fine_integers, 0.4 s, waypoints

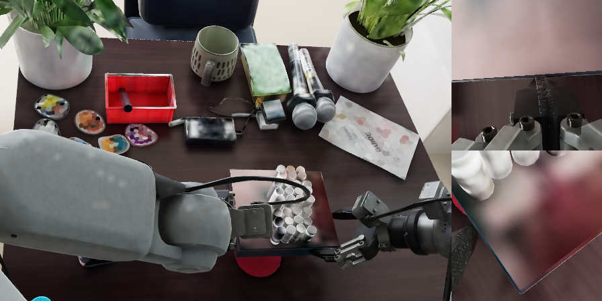R 371 -154 82, 39 51 -77, 80 -61 0, 86. L 403 9 93, 47 -36 -81, -87 -1 -50, 0. Camera 4 217 853, 56 -23 -79, -13 -97 19
37142,-15359,8196,-24198,-11978,-8715,8603,40331,894,9258,-19481,21312,-9320,0

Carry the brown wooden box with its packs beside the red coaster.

35756,-18201,8196,-23799,-11918,-8778,7562,39410,-6045,9258,-19209,21828,-9703,0
